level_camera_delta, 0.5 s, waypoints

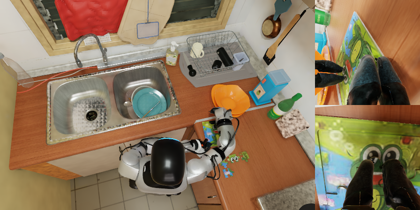R 356 996 385, 0 100 6, 99 -1 14, 12. L 309 997 283, 89 43 16, -32 83 -45, 0. Camera 1010, 2 88 47, 100 -2 0

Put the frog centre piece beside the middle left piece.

R499477501500500500494 L485525507497497511500
